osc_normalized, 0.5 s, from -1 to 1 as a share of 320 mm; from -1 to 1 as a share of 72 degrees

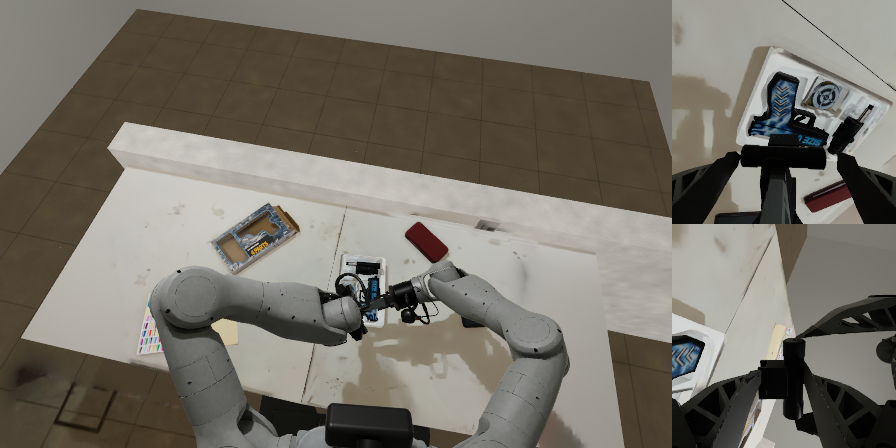R 362 -9 135, -31 91 -28, -32 17 93, 36. L 358 7 154, 35 -23 -91, 88 40 24, 81. Camera 77 49 1173, 48 3 -88, 8 -100 1

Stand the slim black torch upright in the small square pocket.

[0.000, 0.000, 0.000, 0.000, 0.000, 0.000, 1.00, 0.007, -0.004, -0.017, 0.000, 0.000, 0.000, 0.03]
